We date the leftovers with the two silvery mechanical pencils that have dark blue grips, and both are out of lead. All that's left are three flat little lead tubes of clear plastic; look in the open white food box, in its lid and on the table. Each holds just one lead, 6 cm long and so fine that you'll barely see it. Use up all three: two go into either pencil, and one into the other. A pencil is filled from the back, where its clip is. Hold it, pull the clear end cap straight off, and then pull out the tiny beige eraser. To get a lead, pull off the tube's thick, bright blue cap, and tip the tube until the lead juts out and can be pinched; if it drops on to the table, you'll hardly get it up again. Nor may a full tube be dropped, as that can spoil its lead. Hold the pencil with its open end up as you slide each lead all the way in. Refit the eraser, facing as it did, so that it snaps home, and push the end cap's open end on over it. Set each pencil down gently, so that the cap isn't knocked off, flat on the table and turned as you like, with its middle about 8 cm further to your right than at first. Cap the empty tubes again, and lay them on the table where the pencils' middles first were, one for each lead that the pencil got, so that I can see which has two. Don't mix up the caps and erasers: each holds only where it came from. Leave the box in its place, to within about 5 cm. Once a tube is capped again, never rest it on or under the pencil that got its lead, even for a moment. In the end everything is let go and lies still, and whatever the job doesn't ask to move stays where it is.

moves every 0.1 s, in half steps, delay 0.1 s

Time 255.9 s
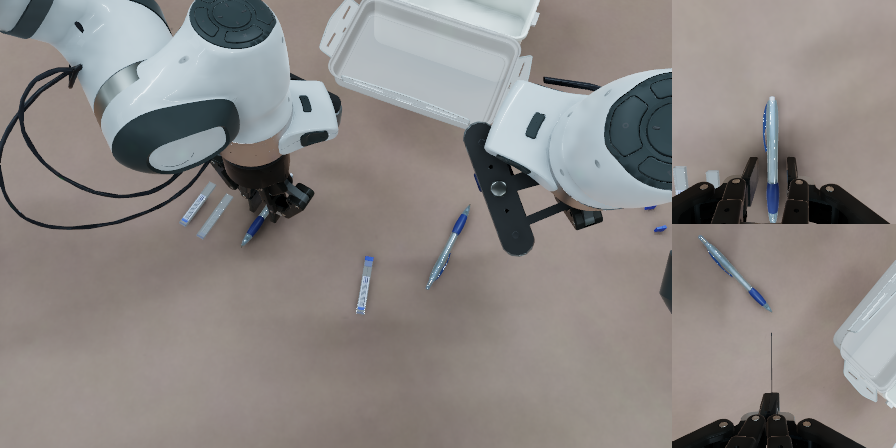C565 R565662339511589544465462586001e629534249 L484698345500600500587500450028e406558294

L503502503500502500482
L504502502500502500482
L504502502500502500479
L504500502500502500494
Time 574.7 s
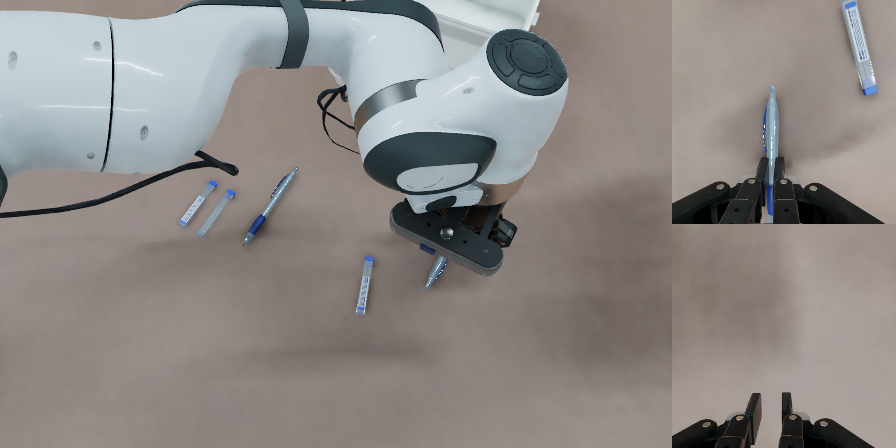C565 R625671355500600500485500599021e637534261 L544698334499600500412500548008e433601298

hold
hold
hold
hold
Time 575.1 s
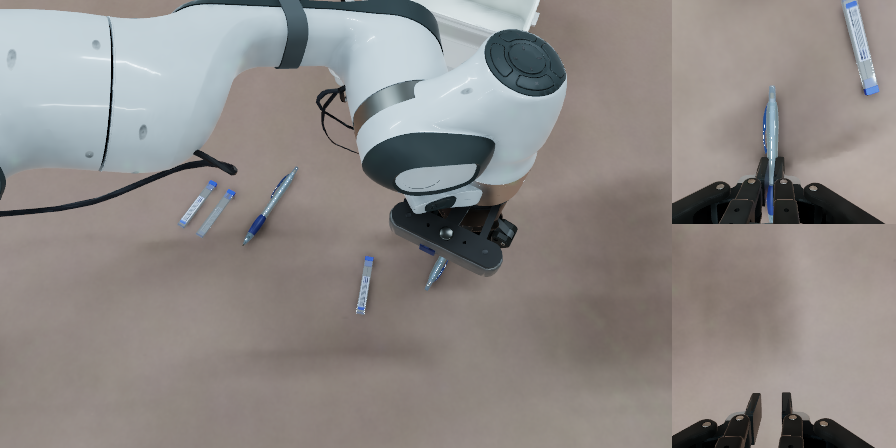C565 R625671355500600500485500599021e637534261 L544698334500600500412500548008e432601299

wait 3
L500474503
L500446503
L497418500497494503492
L491396492491486505492
L487408488490486506492
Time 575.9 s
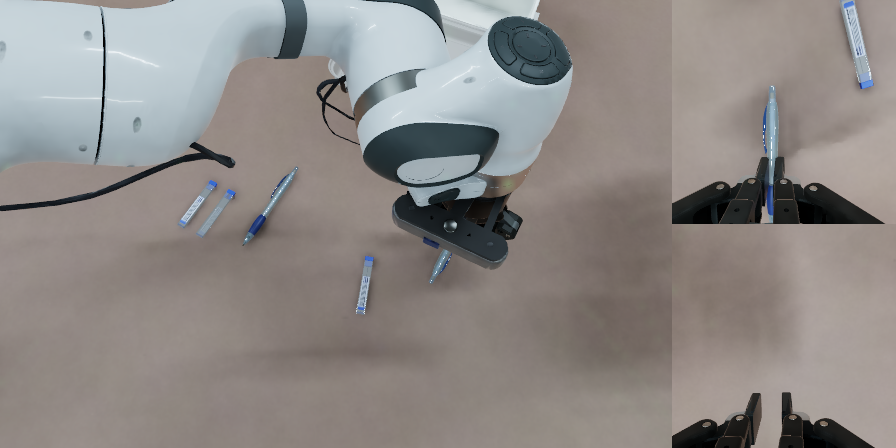C565 R625671355500600500485500599021e637534261 L544692335501600501411500546008e432599298

L482432481482476510492
L479458476475468511492
L480476470469460513492
L484484469468456511492
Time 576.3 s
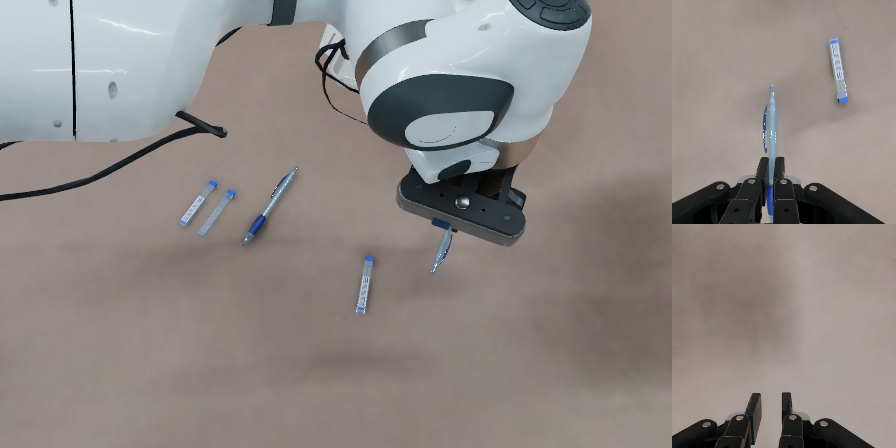C565 R625671355500600500485500599021e637534261 L541682334497600497407498537008e431594298

L487486469466454510492
L492488465464452510492
L492490465464452510492
L492488465464452510492
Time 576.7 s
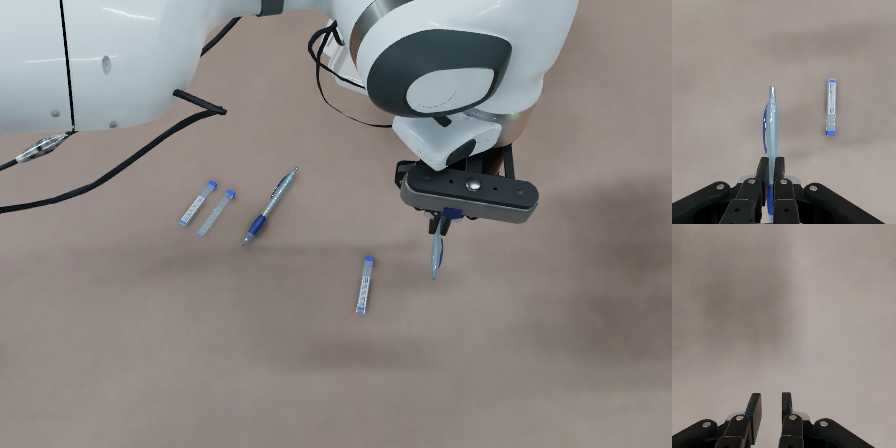C565 R625671355500600500485500599021e637534261 L536680331492598482401495512008e431595298

L492488465464452510492
L492484465462452508492
L492482465462452508492
L489480465462452508492
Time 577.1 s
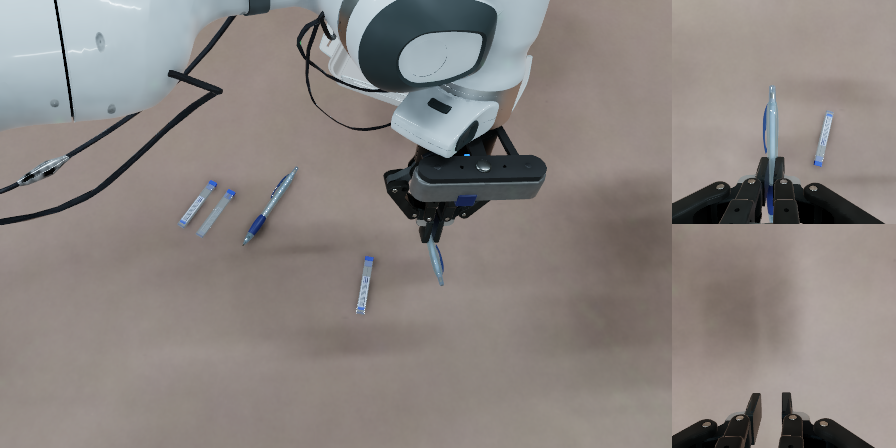C565 R625671355500600500485500599021e637534261 L533678327493594467401489489008e430597300

L486480465462452508492
L483480462462454508492
L482480460462454508492
L485478460465454508492
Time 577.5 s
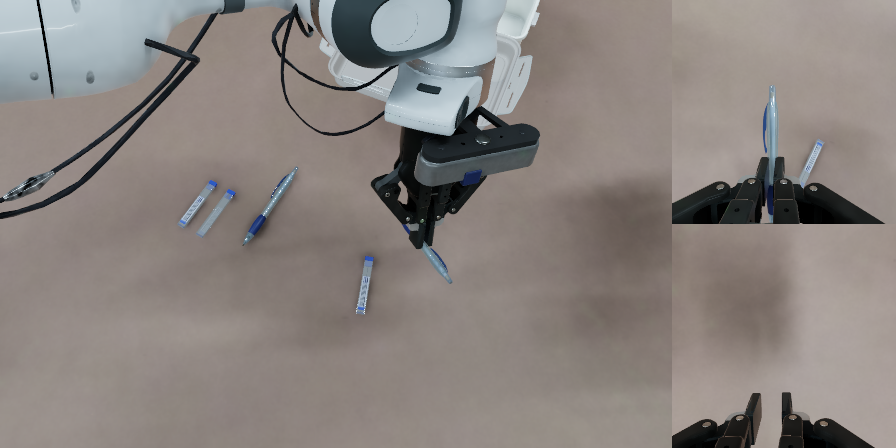C565 R625671355500600500485500599021e637534261 L530677325498588452408480466008e426597304

L485474463465454508492
L482470463468454509492
L482466463468454509492
L480466464469454510492
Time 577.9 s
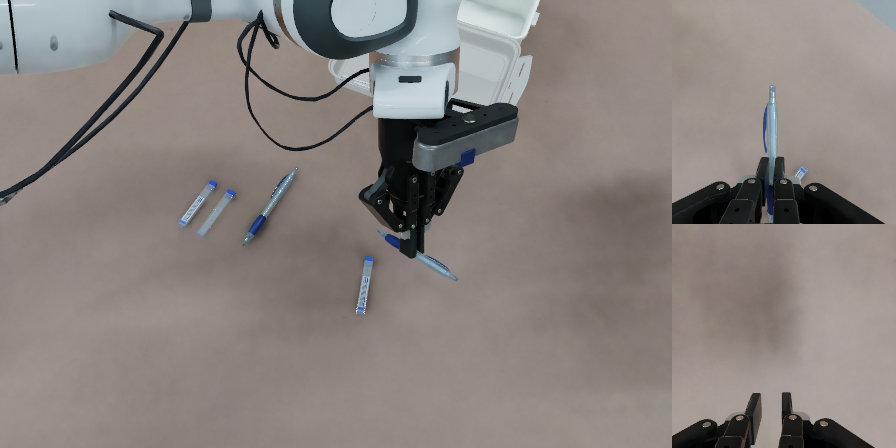C565 R625671355500600500485500599021e637534261 L528676321507580440420468449008e418595310

R474496493506498498500 L478466464469456510492
R447492487512496495500 L479466466469456510492
R418488477516494494500 L481468469472460508492
R396484467520492496500 L484468472477464507492
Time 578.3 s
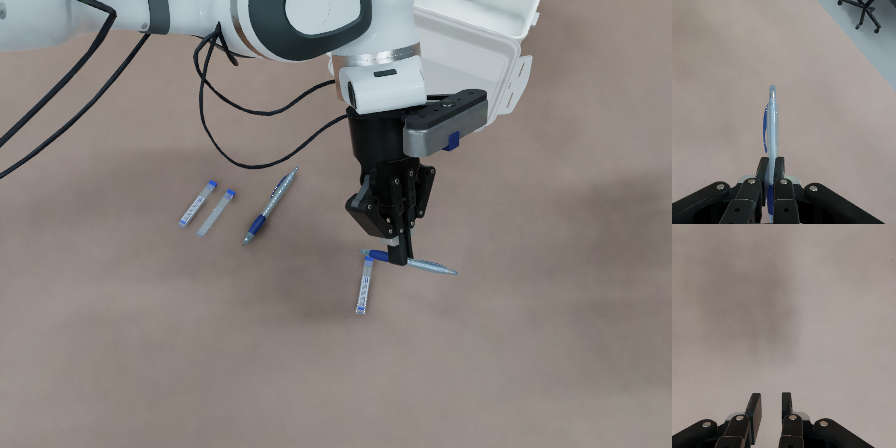C565 R623671356503600502485498599021e637534260 L524674318517571432436455437008e408591315

R390478459521490498500 L489468475478468505492
R419478463517492501500 L496470480484476503492
R425478464515492503500 L497470481486476502492
R426476465517492501500 L499468483486476502492
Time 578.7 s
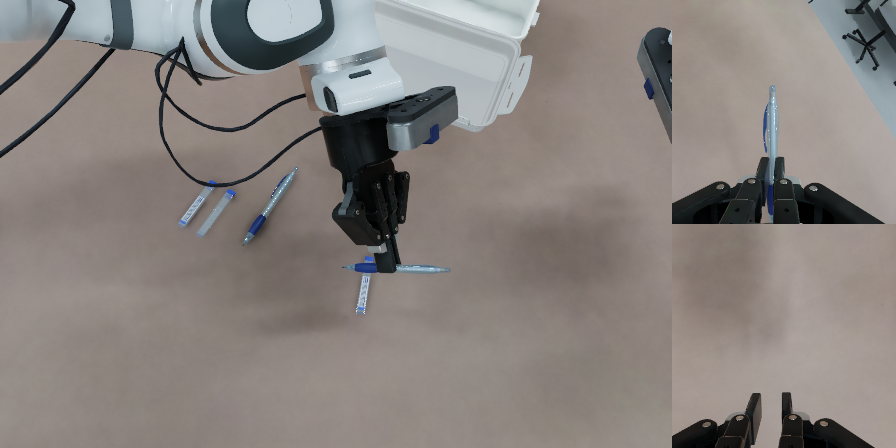C565 R608670353507599512480490598021e637534257 L521673315524566429449446433008e401587317

R415476464520492499500 L499468483483472501492
R428480467516492500500 L500468487486478502492
R425482464514492498500 L498468488486476502492
R425480467516492497500 L499466490484474503492
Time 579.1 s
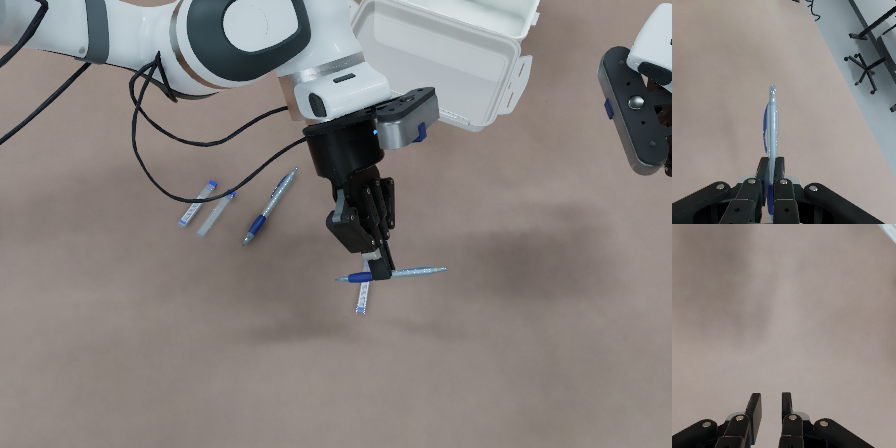C565 R597668349508598520477482596021e637533254 L519672313531562428459440431008e396584318

R416478466519492497500 L500466487483472501492
R430482470514492498500 L501468492487478500492
R429482468514490498500 L498468491487476500492
R427480472514488498500 L501466492486474502492
